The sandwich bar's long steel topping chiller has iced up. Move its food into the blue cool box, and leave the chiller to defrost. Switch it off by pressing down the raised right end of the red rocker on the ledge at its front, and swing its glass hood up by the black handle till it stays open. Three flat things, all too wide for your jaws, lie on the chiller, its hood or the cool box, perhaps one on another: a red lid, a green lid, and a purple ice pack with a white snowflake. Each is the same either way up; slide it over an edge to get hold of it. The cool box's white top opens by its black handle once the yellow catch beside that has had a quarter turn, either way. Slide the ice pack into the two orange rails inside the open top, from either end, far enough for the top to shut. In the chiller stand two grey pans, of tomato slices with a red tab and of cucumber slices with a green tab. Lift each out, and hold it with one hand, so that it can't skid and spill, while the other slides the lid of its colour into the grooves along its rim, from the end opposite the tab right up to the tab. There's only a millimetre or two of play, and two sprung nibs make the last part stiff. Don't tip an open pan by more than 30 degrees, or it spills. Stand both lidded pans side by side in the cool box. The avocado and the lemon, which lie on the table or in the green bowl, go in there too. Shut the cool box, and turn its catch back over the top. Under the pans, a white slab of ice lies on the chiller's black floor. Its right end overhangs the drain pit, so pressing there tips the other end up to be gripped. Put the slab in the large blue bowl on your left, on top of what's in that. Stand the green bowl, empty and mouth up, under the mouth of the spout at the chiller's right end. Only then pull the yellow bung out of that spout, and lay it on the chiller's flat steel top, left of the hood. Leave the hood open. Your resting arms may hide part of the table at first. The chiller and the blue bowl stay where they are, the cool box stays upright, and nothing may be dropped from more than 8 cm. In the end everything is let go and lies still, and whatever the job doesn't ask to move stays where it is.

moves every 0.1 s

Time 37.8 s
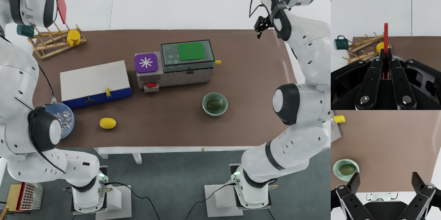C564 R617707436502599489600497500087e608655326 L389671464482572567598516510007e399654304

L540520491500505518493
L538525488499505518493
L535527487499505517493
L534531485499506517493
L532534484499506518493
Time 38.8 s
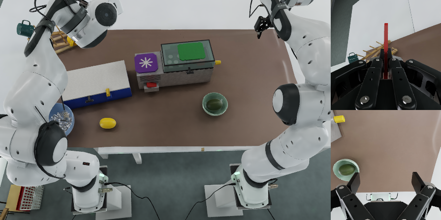C564 R617707436502599489600497500087e608655326 L422683459464557574583556497007e405654299

L525538479500506519493
L522536479500506518493
L521536477501506518493
L520535476501506518493
L517533476501506518493
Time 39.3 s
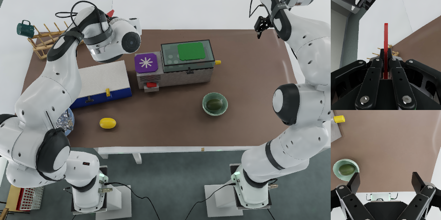C564 R617707436502599489600497500087e608655326 L438693454461546580569572492007e408654297

L517533474502507518493
L516533473503507519493
L512531474503507517493
L512532473504507517493
L512531472505508517493
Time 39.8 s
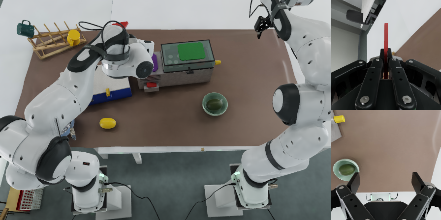C564 R617707436502599489600497500087e608655326 L452703446465533588550586488007e410655294

L510528473505507516493
L511528472505508516493
L510526472505508516493
L508524474506507515493
L500517480504504512493
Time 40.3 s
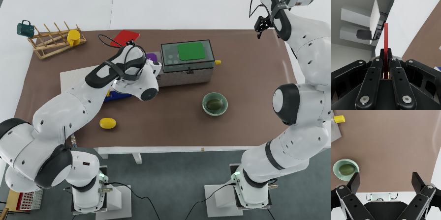C564 R617707436502599489600497500087e608655326 L462712438474521594535593488007e411655291

L497515482504503510493
L496512485504503509493
L496511486504502509493
L495511486503502509493
L494509487503501508493
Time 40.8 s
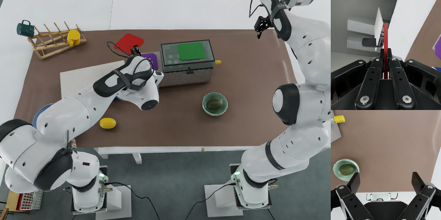C564 R617707436502599489600497500087e608655326 L466716434479516596526596489007e412655290

L493508489503501507493
L492507489503500506493
L492507490503500506493
L492507490503500506493
L491506491503499505493
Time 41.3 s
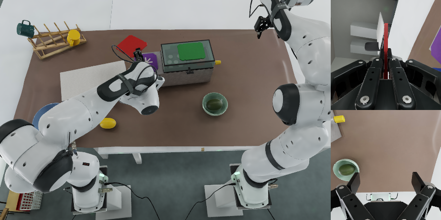C564 R617707436502599489600497500087e608655326 L469718432482514597522597490007e412656289

L489504493503499505493
L488503494502498504493
L487503496502498504493
L486502496502498503493
L486502496502498503493
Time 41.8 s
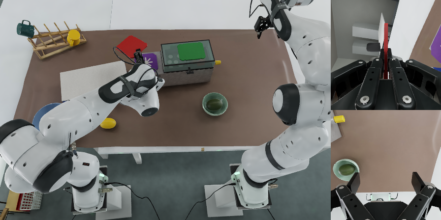C564 R617707436502599489600497500087e608655326 L469718432482513598521597491007e412656289

L488502496501498503493
L491501496
L495499498
L498499499
hold
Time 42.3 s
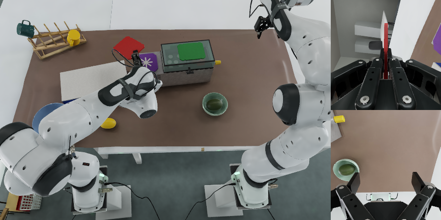C564 R617707436502599489600497500087e608655326 L466719430480511597518598493007e412656287

hold
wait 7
L511509494502504504493
L522516486504508509493
L525520483505510510493
L527528481505510510493
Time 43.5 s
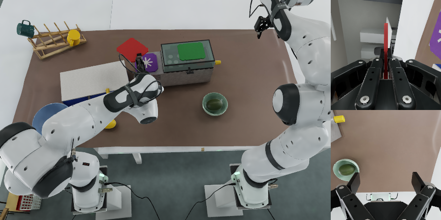C564 R617707436502599489600497500087e608655326 L471722427486506599509600495007e413656287

L527533482505510509493
L521527488503508506493
L518531492502506503493
L515532495501505501493
L512526498501504500493
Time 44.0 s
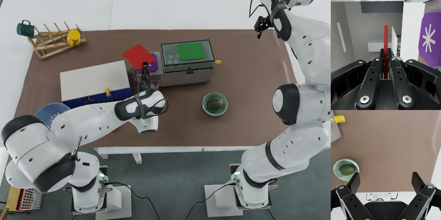C564 R617707436502599489600497500087e608655326 L477731422494500600499600500007e415656292

L511528499500503499493
L509526501
L508525501
L508523501
L507521501500501497493
